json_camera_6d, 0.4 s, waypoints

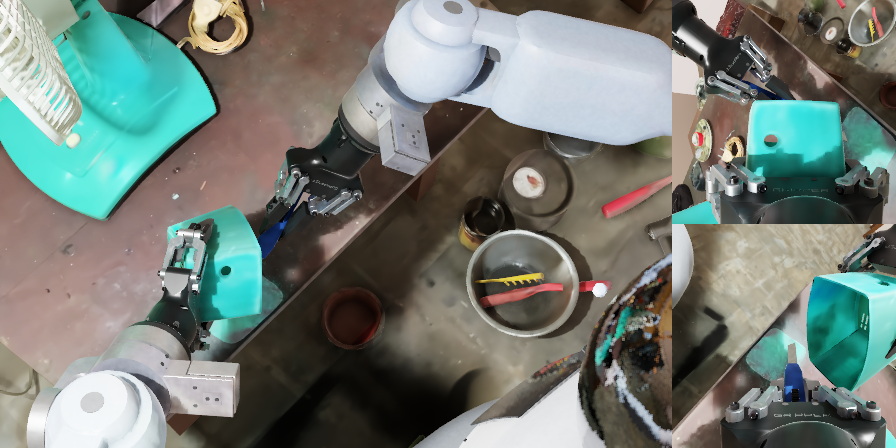R -69 8 1181, -56 59 59, -82 -28 -50, 21. L -131 37 1125, 19 -45 87, -2 89 46, 91. Camera 1218, 0 -34 -94
{"right": {"position": [-0.069, 0.008, 1.181], "rotation": [0.133, 0.759, -0.637, -0.820, -0.278, -0.501], "gripper": 0.021}, "left": {"position": [-0.131, 0.037, 1.125], "rotation": [0.982, 0.105, -0.155, -0.022, 0.888, 0.459], "gripper": 0.091}}

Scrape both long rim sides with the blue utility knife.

{"right": {"position": [-0.078, 0.010, 1.176], "rotation": [0.141, 0.762, -0.633, -0.818, -0.270, -0.507], "gripper": 0.000}, "left": {"position": [-0.131, 0.037, 1.125], "rotation": [0.982, 0.105, -0.155, -0.023, 0.888, 0.459], "gripper": 0.050}}
